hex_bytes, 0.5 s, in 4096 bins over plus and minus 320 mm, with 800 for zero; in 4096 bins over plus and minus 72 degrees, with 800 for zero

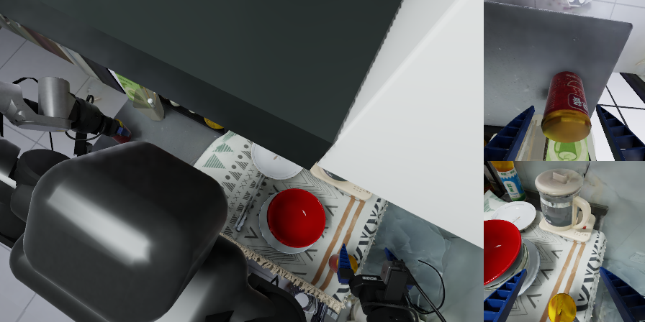R 311 761 -5, 7 60 80, 100 1 -9, 102. L -424 889 386, 8 98 20, -94 1 34, 85. Camera 963, 0 96 30, 100 0 0

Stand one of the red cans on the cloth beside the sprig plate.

8008008008008008000008037FE80880080B80788A
